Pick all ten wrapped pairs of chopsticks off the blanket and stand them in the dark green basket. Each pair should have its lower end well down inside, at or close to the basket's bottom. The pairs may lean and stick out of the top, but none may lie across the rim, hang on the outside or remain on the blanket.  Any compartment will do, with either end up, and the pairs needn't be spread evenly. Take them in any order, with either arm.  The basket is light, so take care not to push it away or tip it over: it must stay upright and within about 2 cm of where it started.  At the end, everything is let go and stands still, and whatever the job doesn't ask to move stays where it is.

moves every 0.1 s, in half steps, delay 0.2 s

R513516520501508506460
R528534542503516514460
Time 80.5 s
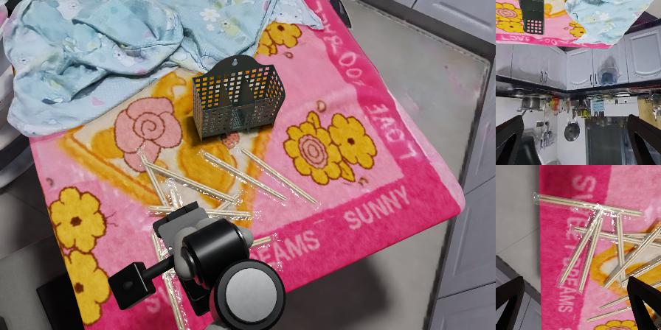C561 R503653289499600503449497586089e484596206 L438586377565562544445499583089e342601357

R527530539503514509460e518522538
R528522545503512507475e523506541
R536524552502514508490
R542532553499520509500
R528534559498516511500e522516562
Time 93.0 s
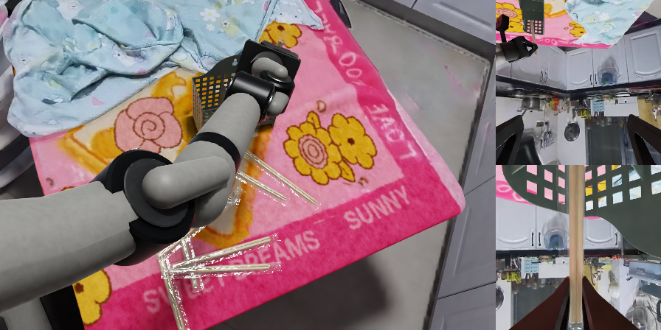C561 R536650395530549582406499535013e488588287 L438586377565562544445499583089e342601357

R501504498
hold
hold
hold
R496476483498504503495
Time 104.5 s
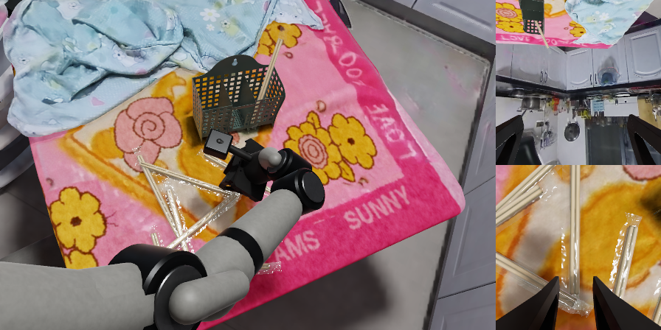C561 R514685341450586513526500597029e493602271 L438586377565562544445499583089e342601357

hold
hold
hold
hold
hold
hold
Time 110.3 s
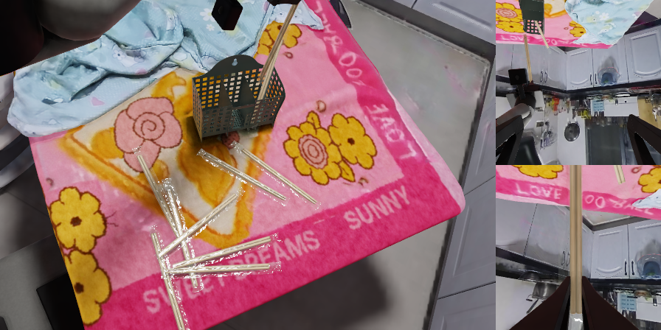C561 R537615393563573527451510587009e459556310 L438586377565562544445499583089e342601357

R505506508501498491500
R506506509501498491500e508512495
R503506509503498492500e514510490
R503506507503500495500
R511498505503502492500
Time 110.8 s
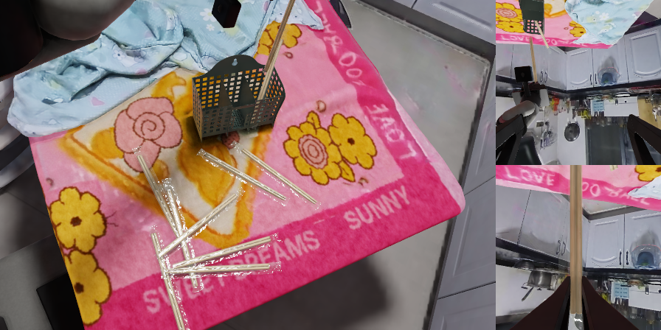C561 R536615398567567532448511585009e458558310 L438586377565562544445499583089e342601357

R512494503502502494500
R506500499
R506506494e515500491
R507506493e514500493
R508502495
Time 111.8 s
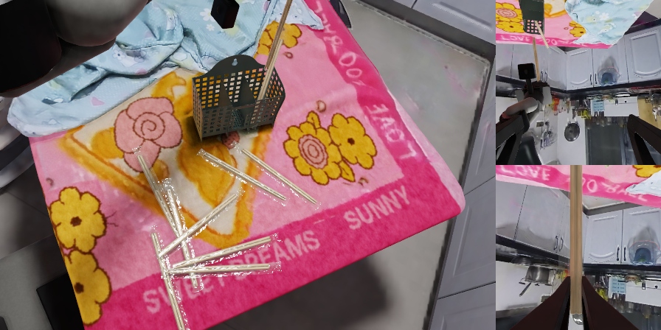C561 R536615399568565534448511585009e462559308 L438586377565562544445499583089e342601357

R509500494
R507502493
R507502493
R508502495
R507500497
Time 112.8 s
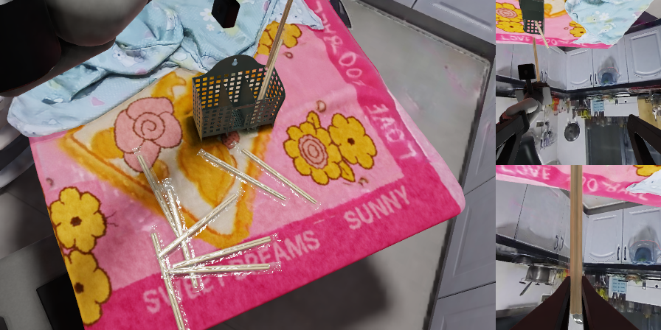C561 R536615399569565534448511585009e462559308 L438586377565562544445499583089e342601357

R505560484491504506500e534522491
R502564482495502504500
R505572482
R501582484
R499552490e526526486
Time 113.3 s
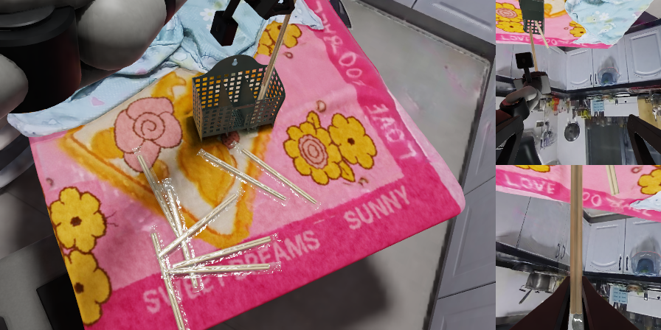C561 R536626397568567530449514585010e466563307 L438586377565562544445499583089e342601357

R497554491e529528485
R503562488502504497500
R504564486
R501554487
R503536492
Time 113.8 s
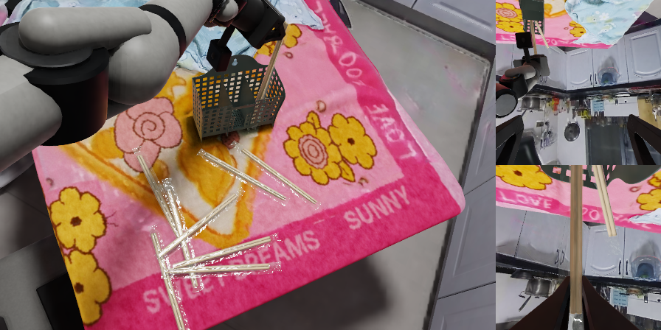C561 R535638396568567531449513585010e471569305 L438586377565562544445499583089e342601357

R498524499
R496522500
R501512498500500500520
R503504499502500501520e508504495
R503502499502500501513e509502494
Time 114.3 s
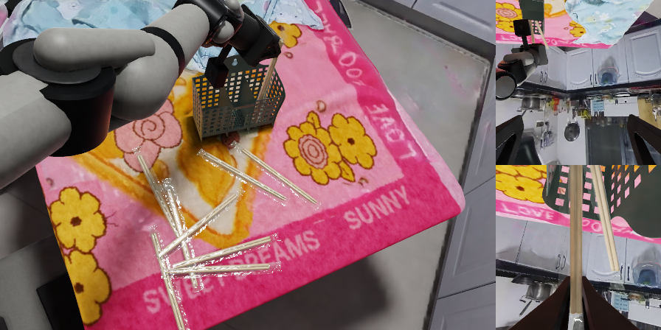C561 R535648393568567530449514585010e471574305 L438586377565562544445499583089e342601357

R503504495
R507504493
R506502494
R505502496
R488474482497500501500
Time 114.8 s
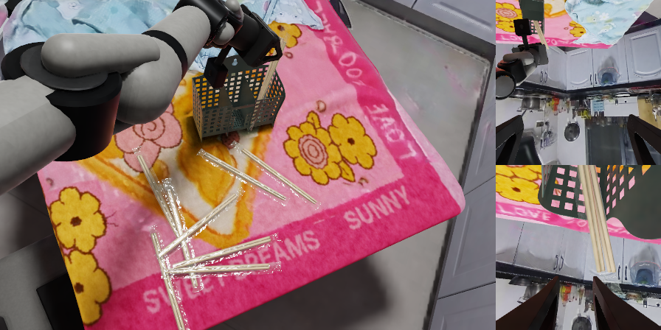C561 R535648394567567531448513584029e473573304 L438586377565562544445499583089e342601357

R469446468497498505500
R472452448496498507500
R493474434497500505500
R493506419494498506500
R496506447
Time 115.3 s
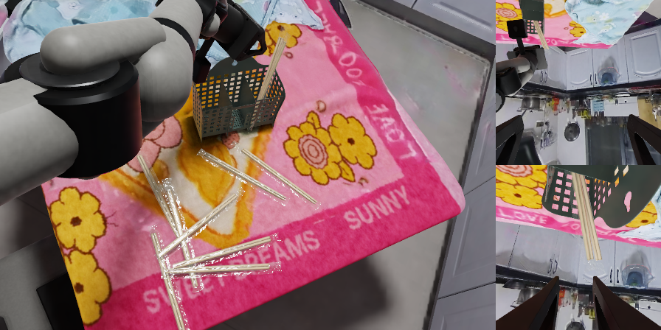C561 R525642389562572532444511582029e479564295 L438586377565562544445499583089e342601357

R494504458498500503500
R488512449500500504500
R477524433497496508500
R496516452
R497510457501500503500
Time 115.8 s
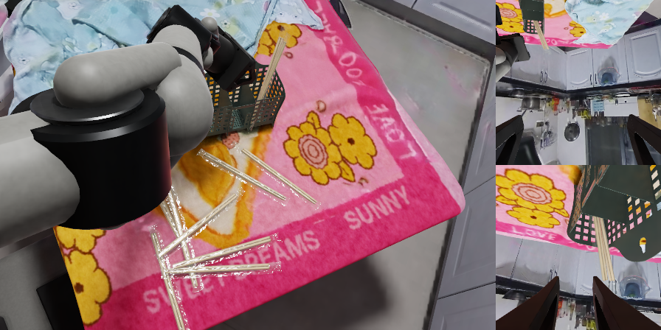C561 R520647374556576531440511580029e485559284 L438586377565562544445499583089e342601357

R486516452501500503500
R475530436497498508500e522500452
R491520456e517506463
R497520457501500503500
R487524451501498503500
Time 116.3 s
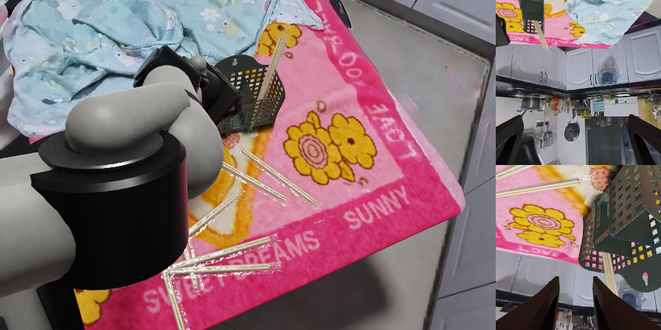C561 R515652361551580531438510578029e489556275 L438586377565562544445499583089e342601357

R475534436497496505500
R491518459
R492514464502498501500
R484522454502498501500
R476534437500498504500
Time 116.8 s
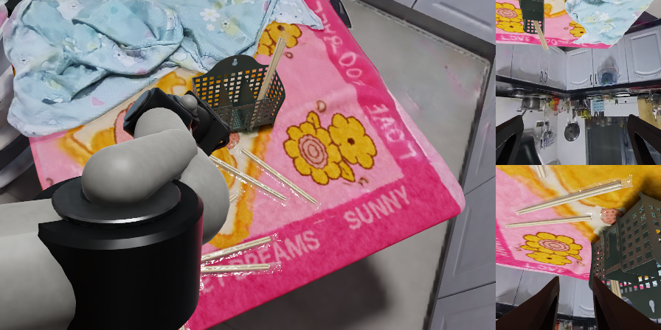C561 R510658349548582531437508577029e491556268 L438586377565562544445499583089e342601357

R490520460
R490518465502498501500e510512470
R482526455501496503500e511516464
R473538439498498506500
R486528455
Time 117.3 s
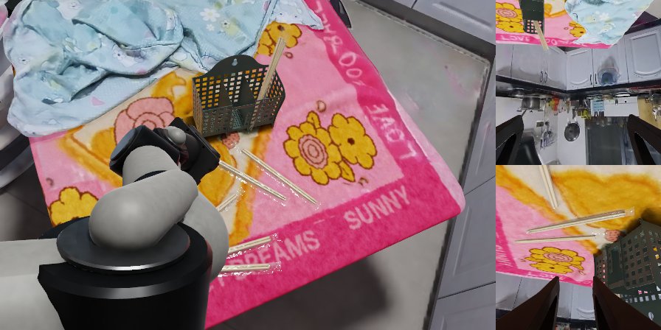C561 R507663340546583532435507575029e492556262 L438586377565562544445499583089e342601357

R485524464501498503500
R481526459503498502500
R473540439501498506500e509526456
R482530455e509528461
R483530460500500504500
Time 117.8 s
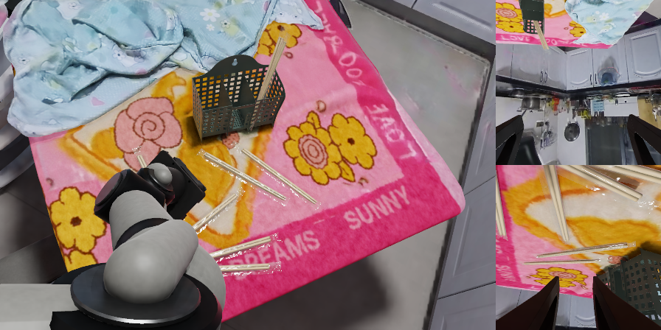C561 R500671326541585532433505574029e494559255 L438586377565562544445499583089e342601357

R483530460501498503500
R476536456
R481532459500498504500e504532460
R491514485e503528462
R495516485
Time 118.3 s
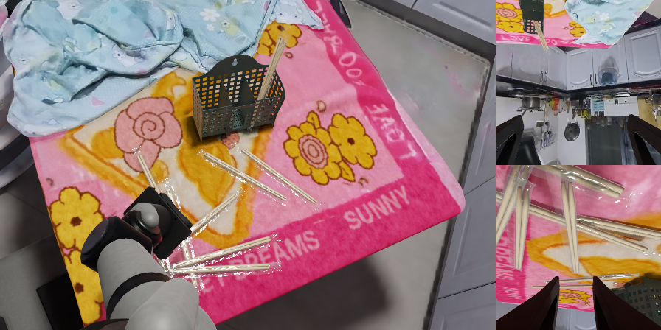C561 R495679315538587532432503573029e495564249 L438586377565562544445499583089e342601357

R495520482
R494520487500498500500
R497518486e501524477
R502514489e500524474
R499512490502500501500
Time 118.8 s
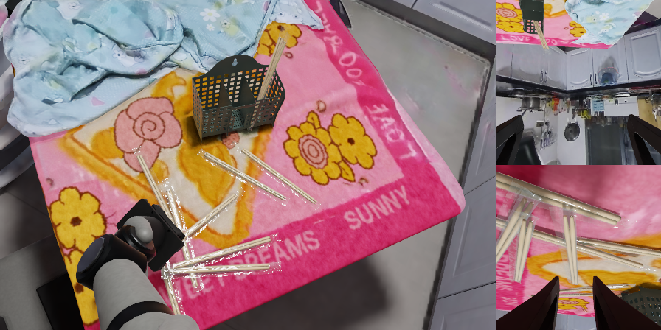C561 R493682312536587533431501572029e495568244 L438586377565562544445499583089e342601357

R495510492
R496508495
R499510494
R499510494e498518482
R500508496e498516482
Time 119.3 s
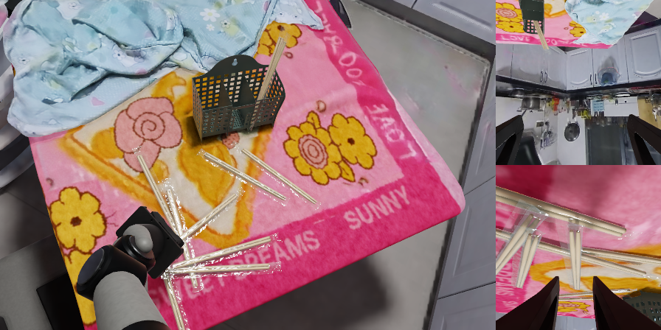C561 R492685310535587534430500572029e495572240 L438586377565562544445499583089e342601357

R503504495
hold
hold
hold
hold
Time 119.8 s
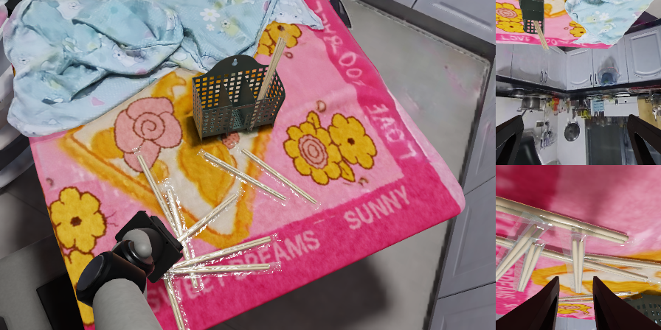C561 R492686309535587534431500572029e495574238 L438586377565562544445499583089e342601357

R502516504
R501532506499500502500
R502536501
R498530503
R497522505
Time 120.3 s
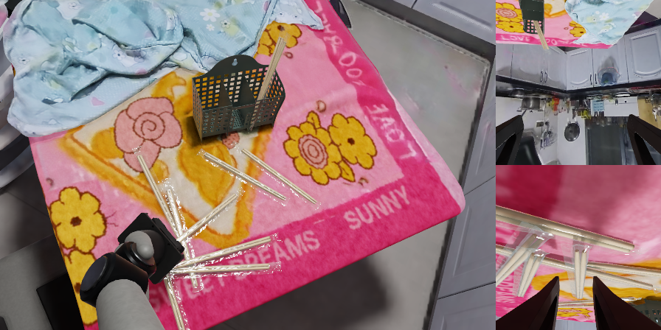C561 R493689308535587533431500572029e495576239 L438586377565562544445499583089e342601357

R498516506e499522497
R500510507e499518494
R502510501
R502512494
R502510497
